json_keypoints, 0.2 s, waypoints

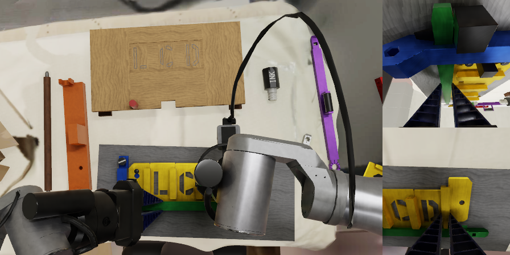R 255 -91 22, -1 -2 -100, 2 -100 2, 13. L 207 52 15, 0 -54 -84, 100 0 0, 19. Camera 304 1 749, 10 -3 -100, 0 -100 3
{"right": {"points": [255.8, -89.2, 141.7, 254.4, -74.3, 21.5, 255.1, -107.7, 22.0]}, "left": {"points": [206.5, 116.4, 116.1, 226.4, 52.0, 14.9, 187.4, 51.8, 14.8]}}

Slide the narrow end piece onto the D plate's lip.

{"right": {"points": [243.5, -89.2, 141.8, 241.9, -81.4, 21.6, 242.1, -101.4, 22.0]}, "left": {"points": [206.4, 116.9, 115.4, 217.0, 52.2, 14.4, 197.0, 51.9, 14.4]}}
